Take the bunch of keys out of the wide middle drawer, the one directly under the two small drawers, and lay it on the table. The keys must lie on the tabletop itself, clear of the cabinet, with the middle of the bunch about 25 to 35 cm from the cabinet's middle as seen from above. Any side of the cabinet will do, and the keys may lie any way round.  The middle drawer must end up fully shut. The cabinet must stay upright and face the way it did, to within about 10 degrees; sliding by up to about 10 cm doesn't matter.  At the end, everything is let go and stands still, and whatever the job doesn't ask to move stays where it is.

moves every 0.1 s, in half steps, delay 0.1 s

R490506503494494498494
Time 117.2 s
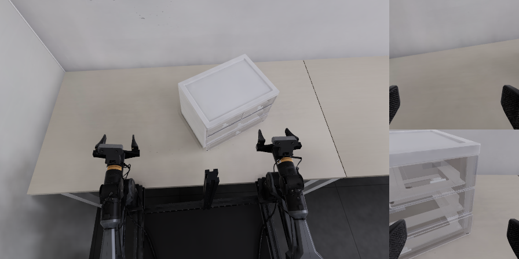C563 R579694346498526597600499502100 L426691337491522597598520504099

R478512507488486495494
R455526513475474489485
R439530519469462482487
R421536523465454476476
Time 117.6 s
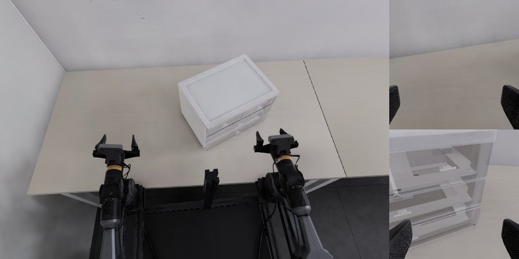C563 R574699347491536593599496512086 L426691337491522597598520504099

R408542525463448474481
R414540525469454476483
R426536526475462481492
R452526525485476487494
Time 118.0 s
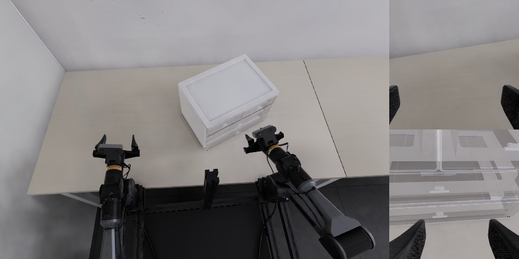C563 R561707350474558577592490539060 L426691337491522597598520504099

R471518522492488492500
R485506517498494498500
R491498512
R493494510
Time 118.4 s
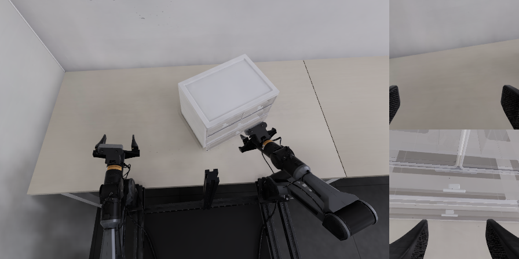C563 R557710352472564571588487546056 L426691337491522597598520504099

R494494508
R496494508
R496494508
R496494508
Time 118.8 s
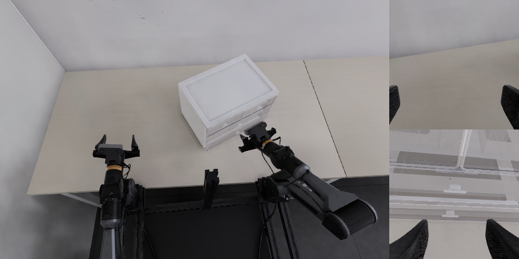C563 R556711352472564571588487546056 L426691337491522597598520504099

R496494508
R496494508
R496494506
R498496506
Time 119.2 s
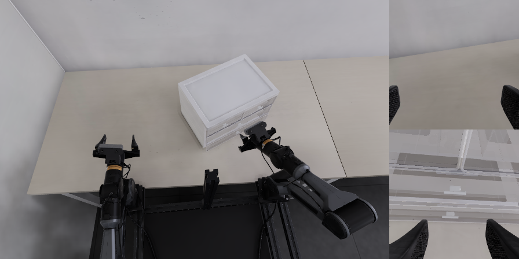C563 R556710353471564571588487546056 L426691337491522597598520504099

R498496506
R498496504
R498496504
R498496504
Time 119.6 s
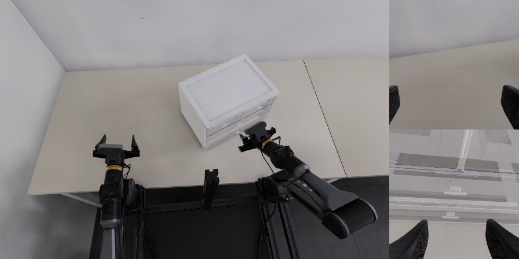C563 R556710353471564571588487547056 L426691337491522597598520504099

R498496504
R498496504
R498496504
R498498504
hold
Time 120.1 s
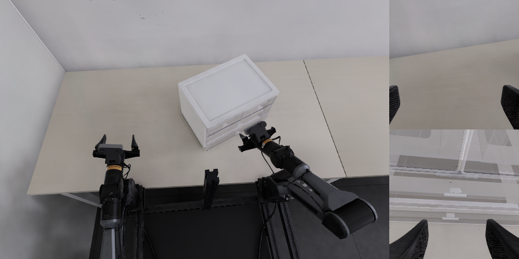C563 R556710353471563572588487547056 L426691337491522597598520504099

hold
hold
hold
R493504512
R487508523
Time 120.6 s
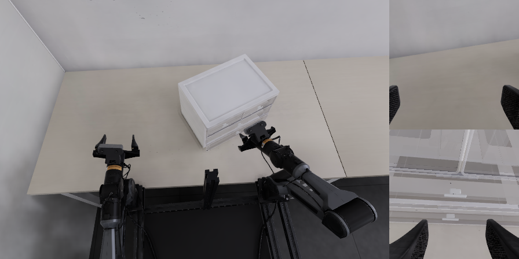C563 R556710353471564572588487547056 L426691337491522597598520504099

R478512539500500500494
R473516551500500500494
R473514547
R478512541
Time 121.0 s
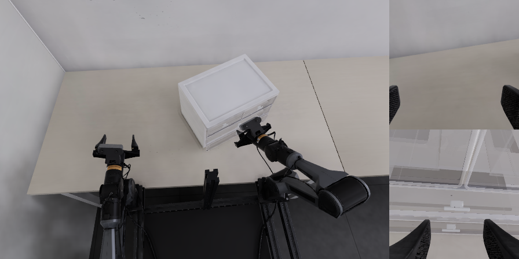C563 R552713359471565570587487547051 L426691337491522597598520504099

R484512531
R486510527
R491506516502500502460
R493500510502498502460
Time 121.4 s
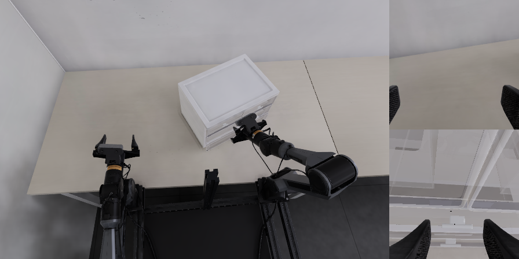C563 R550716364472566570588488547044 L426691337491522597598520504099

R494492508504498502463
R496490506504498500472
R496492506504498500472
R496492506504498500472
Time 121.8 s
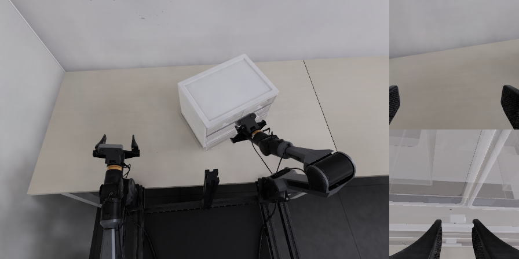C563 R550717364472566570588488547028 L426691337491522597598520504099

R496492506
R496492506
R496490506
R496492506
R502492492502498500490
R511492479500498498490
R529492450494498496490
R540494424492498494490
R545494416492498494490
R547494419494498494490
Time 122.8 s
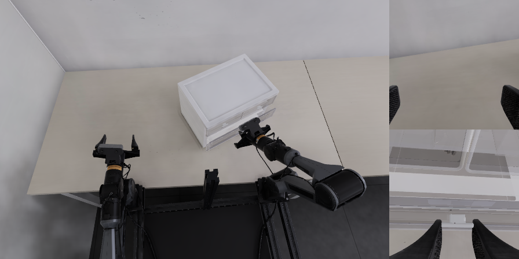C563 R554717356473570567588489547028 L426691337491522597598520504099

R536494438496498494490
R527494455498498494490
R513492477
R507492490
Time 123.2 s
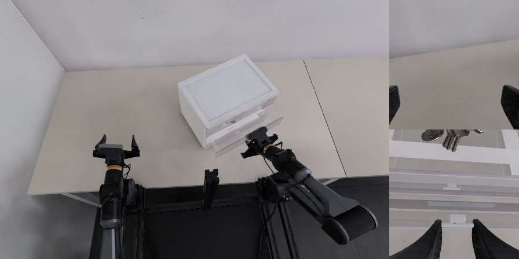C563 R560717346475573564588488547028 L426691337491522597598520504099

R502492498
R502492500
R502492500
R502492502
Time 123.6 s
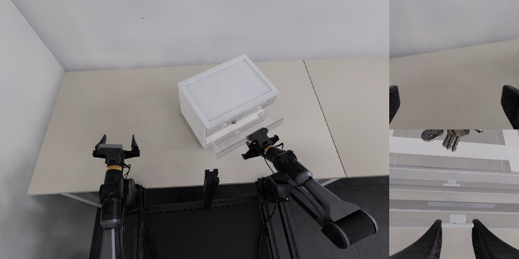C563 R560717345476573563588488547028 L426691337491522597598520504099

R502492502
R502492502
R502492502
R500492502506496498490
R500492502506496498490
R500492502506496498490
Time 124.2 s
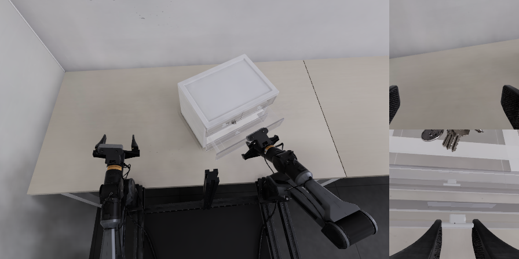C563 R560717345476573563587488547028 L426691337491522597598520504099

R500492502
R500492502
R502492502
R502492502
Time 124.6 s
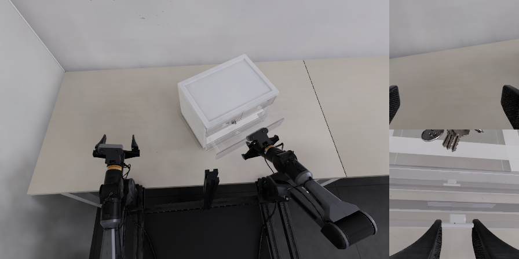C563 R560717345476573563587489547028 L426691337491522597598520504099

R500492502
R500492504
R500492504
R500492504
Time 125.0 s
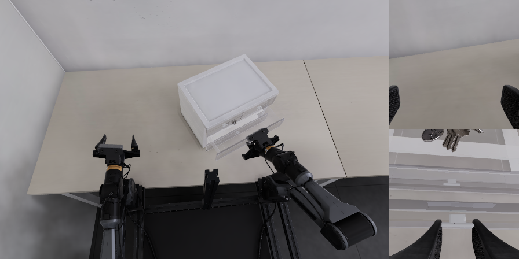C563 R560717345475573563587489547028 L426691337491522597598520504099

R500492504504498498517
R500492504504498498517
R500492504504498498514
R500496502
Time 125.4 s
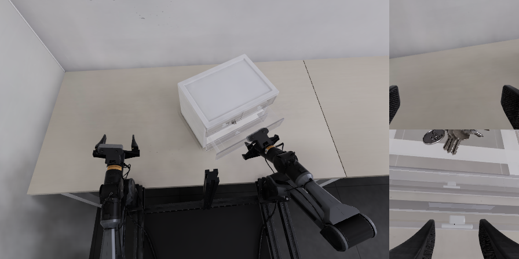C563 R560716345475572565587487548043 L426691337491522597598520504099

R500496502
hold
R500496502
R502488500496502502500
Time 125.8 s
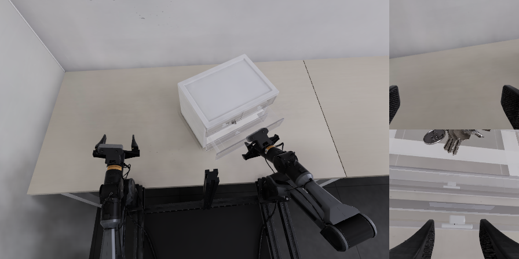C563 R560716345475572565586486549043 L426691337491522597598520504099

R502478498492504502500
R507456490484506499500
R509440482476508499500
R500430502464510498500
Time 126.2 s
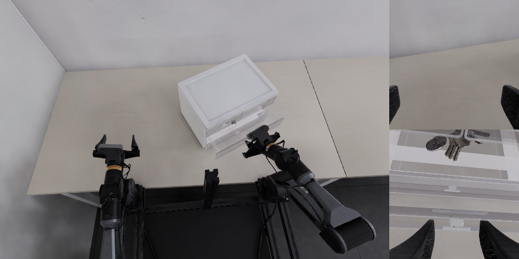C563 R560710345475574562586488549043 L426691337491522597598520504099

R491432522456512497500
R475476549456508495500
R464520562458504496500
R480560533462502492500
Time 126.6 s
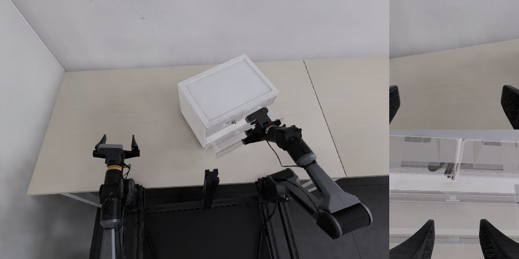C563 R557699352478584549587494549043 L426691337491522597598520504099

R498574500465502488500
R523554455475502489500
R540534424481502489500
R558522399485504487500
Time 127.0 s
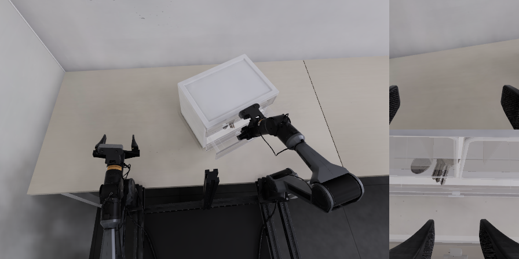C563 R556707353482591536587498550043 L426691337491522597598520504099

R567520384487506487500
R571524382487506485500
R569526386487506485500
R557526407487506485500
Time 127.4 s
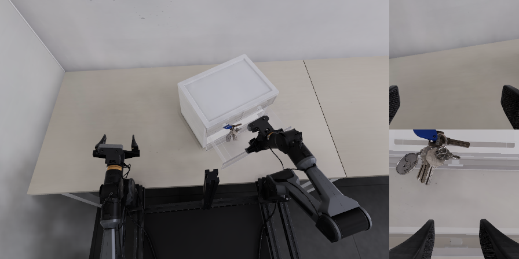C563 R563706339484591538587494549043 L426691337491522597598520504099

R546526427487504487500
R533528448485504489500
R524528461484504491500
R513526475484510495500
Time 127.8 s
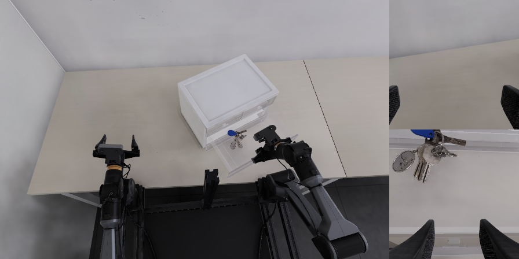C563 R568706332487591540587491548043 L426691337491522597598520504099

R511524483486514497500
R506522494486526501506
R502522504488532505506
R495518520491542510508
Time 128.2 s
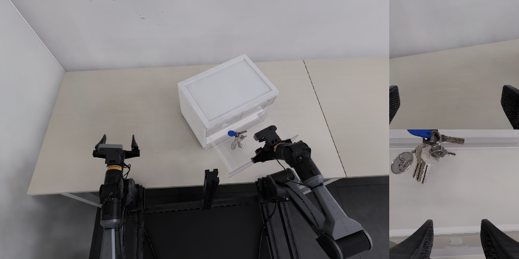C563 R568707331488592538590494543047 L426691337491522597598520504099

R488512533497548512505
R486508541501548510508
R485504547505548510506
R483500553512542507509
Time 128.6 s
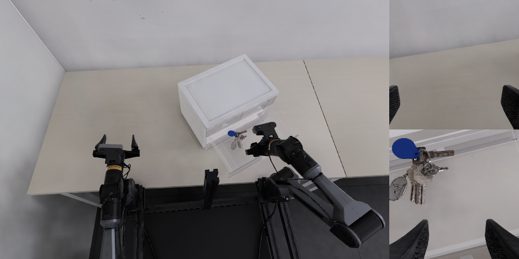C563 R565708336490591540597500523056 L426691337491522597598520504099

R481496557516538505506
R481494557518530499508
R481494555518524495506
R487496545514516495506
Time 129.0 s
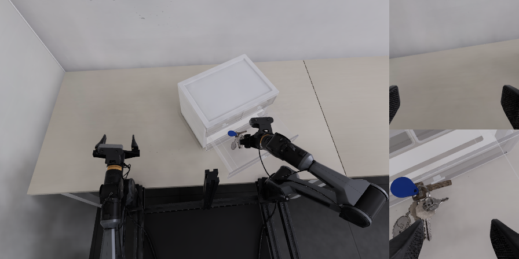C563 R561707344496587549600502505066 L426691337491522597598520504099

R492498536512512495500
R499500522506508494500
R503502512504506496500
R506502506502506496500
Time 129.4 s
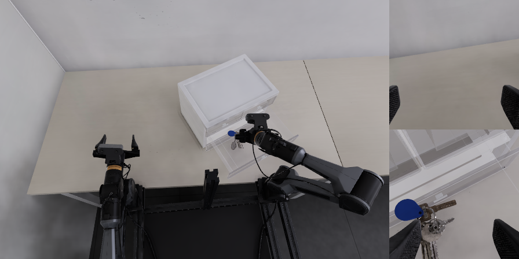C563 R559706349499584554600500501070 L426691337491522597598520504099

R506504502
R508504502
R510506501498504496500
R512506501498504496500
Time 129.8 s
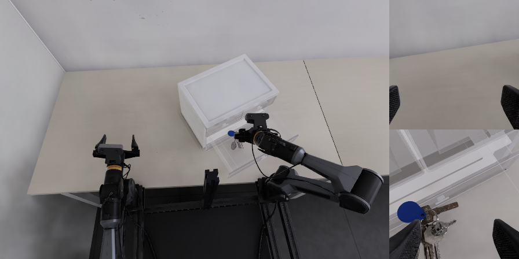C563 R559705350499584555600501501070 L426691337491522597598520504099

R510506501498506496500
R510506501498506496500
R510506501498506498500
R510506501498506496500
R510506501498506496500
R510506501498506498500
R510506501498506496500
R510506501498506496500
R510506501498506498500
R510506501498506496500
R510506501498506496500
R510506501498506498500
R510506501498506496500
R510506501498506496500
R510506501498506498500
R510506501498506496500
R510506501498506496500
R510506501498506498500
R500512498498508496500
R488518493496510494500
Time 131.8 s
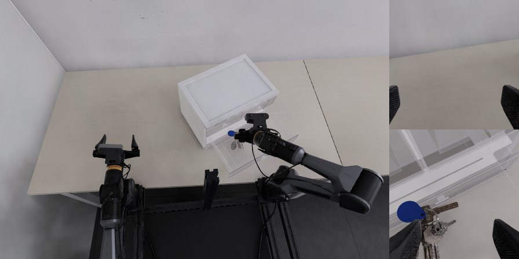C563 R558706350499584555600500502070 L426691337491522597598520504099

R471530488498512492490
R463536488503514490490
R472538494507514490493
R486536503508512492500
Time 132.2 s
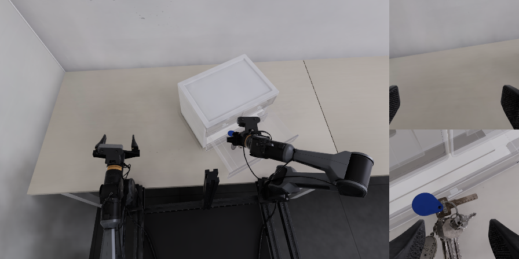C563 R551710347500584554600499500062 L426691337491522597598520504099

R503534510506510492500
R511534513504508494500
R512526509502506494500
R514516505502504494500
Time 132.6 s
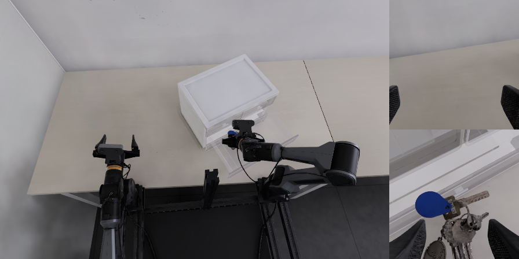C563 R548715348504583555600497498061 L426691337491522597598520504099

R516510505502506494500
R518508503502506494500
R518508503500506494500
R518508503500504494500
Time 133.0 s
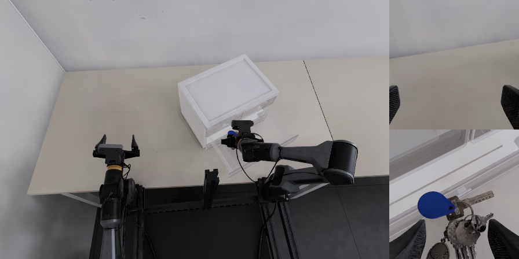C563 R548715348503583556600498497061 L426691337491522597598520504099

R518508503500504494500
R518508503500506494500
R518508503500506494500
R520508501500506494500
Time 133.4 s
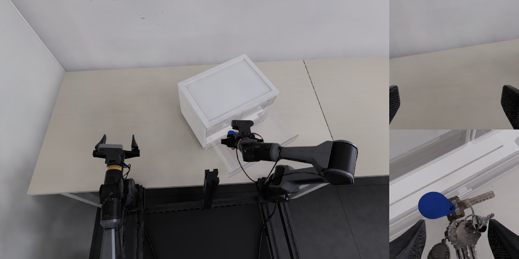C563 R548715349503583556600498497061 L426691337491522597598520504099

R520508501500506494500
R520508501500506494500
R520508501500506494500
R520508501500506494460
R516506503500504494460
R512502503502504494460
R508500502502502496469
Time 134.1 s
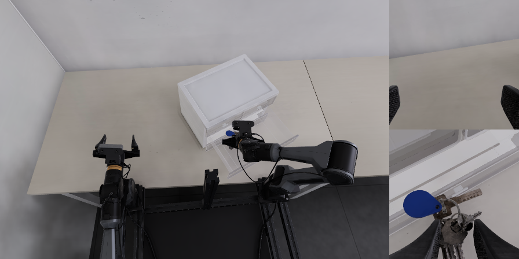C563 R549716348504583555600497496032 L426691337491522597598520504099

R508500502502502496469
R508500502502502496469
R506500502
R506500502
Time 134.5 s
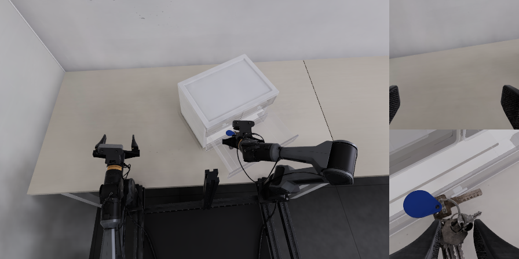C563 R549716349505583556600497496032 L426691337491522597598520504099

R506500502
R506500500
R506500500
R506500500
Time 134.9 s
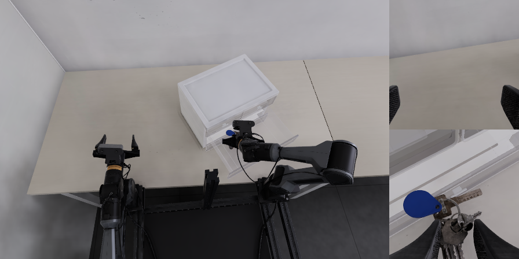C563 R549716349505583556600497495032 L426691337491522597598520504099

R506502500
R506502500
R506502500
R504502500
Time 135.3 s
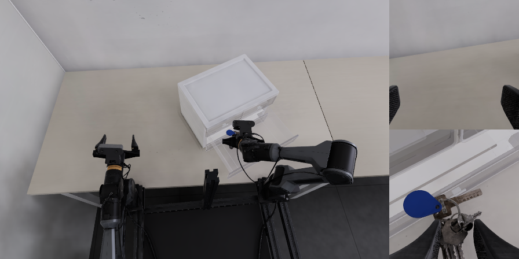C563 R550716349505583556600497495032 L426691337491522597598520504099

R506502500
R504502500
R504502500
R506488494500498498490
R509474488
R511450479502496500490
R510430473502498508490
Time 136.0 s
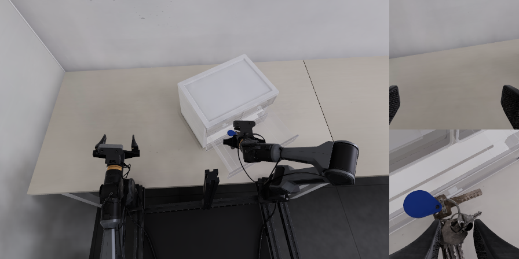C563 R551715348507582556600495496032 L426691337491522597598520504099

R503434476501498510490
R501446480499498510490
R499468488500498508490
R494480494500500508490
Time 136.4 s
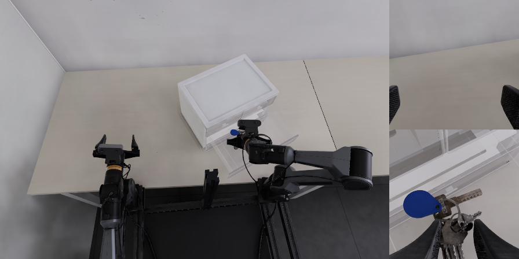C563 R553706344505582557600497496032 L426691337491522597598520504099

R492486498500500506490
R492488500502500506490
R490488499502498506490
R490488499502498506490
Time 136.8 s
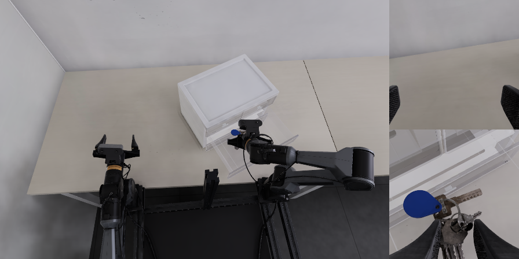C563 R553706344505582557600497496032 L426691337491522597598520504099

R492488500502498506490
R492488500502500506490
R492488500502500506490
R492488500502500506490
R492488502502500508490
